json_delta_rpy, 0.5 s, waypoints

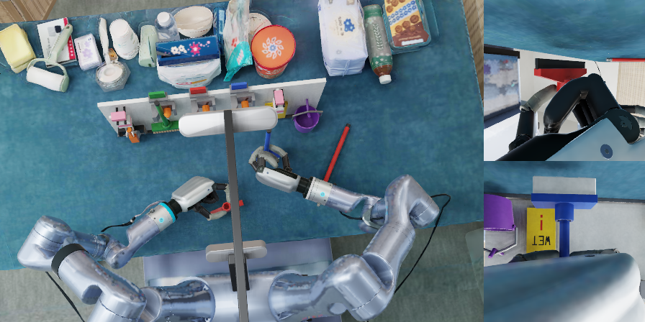R 375 -94 119, 91 12 -39, -14 99 -1, 10, tips -7 96 111, -23 114 142, -32 79 99, -43 85 79, -59 88 69. L 237 17 60, -46 -86 -24, 88 -47 -1, 21, tips 13 95 117, 34 121 143, 27 81 76, 46 85 70, 60 86 57. Camera -5 -4 1591, 23 -2 -97, -8 -100 0

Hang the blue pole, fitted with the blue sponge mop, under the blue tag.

{"right": {"position": {"x": 63.6, "y": 58.0, "z": -25.1}, "rotation": {"roll": 0.5, "pitch": 0.9, "yaw": -1.7}, "grip": 0.00, "thumb": {"thumb_x": 0.0, "thumb_y": -0.1, "thumb_z": 0.2}, "index": {"index_x": 0.0, "index_y": -0.3, "index_z": -0.1}}, "left": {"position": {"x": -0.3, "y": -0.3, "z": 0.1}, "rotation": {"roll": 0.1, "pitch": 0.0, "yaw": 0.0}, "grip": 0.00, "thumb": {"thumb_x": 0.1, "thumb_y": -0.1, "thumb_z": 0.2}, "little": {"little_x": 0.0, "little_y": 0.0, "little_z": -0.1}}}
